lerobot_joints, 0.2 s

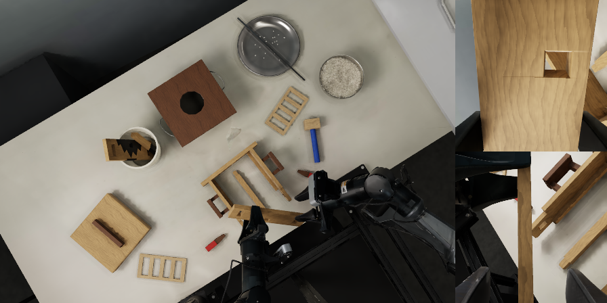R joints 19 50 -33 53 63 -45, 116 -95 214, 13 75 -65, 72 -52 -46, 50. L joints -84 73 -33 80 50 -11, 161 21 186, 75 -46 -47, -27 44 -86, 60. Camera 247 52 1331, 8 -5 -100, -52 -86 0
{"right_j1.pos": 18.7, "right_j2.pos": 50.3, "right_j3.pos": -32.6, "right_j4.pos": 52.6, "right_j5.pos": 62.7, "right_j6.pos": -45.2, "right_grip.pos": 50, "left_j1.pos": -84.4, "left_j2.pos": 72.6, "left_j3.pos": -32.7, "left_j4.pos": 79.7, "left_j5.pos": 50.3, "left_j6.pos": -10.6, "left_grip.pos": 60}

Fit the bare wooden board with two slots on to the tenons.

{"right_j1.pos": 19.8, "right_j2.pos": 50.1, "right_j3.pos": -30.7, "right_j4.pos": 54.5, "right_j5.pos": 61.4, "right_j6.pos": -47.1, "right_grip.pos": 50, "left_j1.pos": -84.4, "left_j2.pos": 72.5, "left_j3.pos": -31.9, "left_j4.pos": 81.4, "left_j5.pos": 49.2, "left_j6.pos": -9.9, "left_grip.pos": 50}
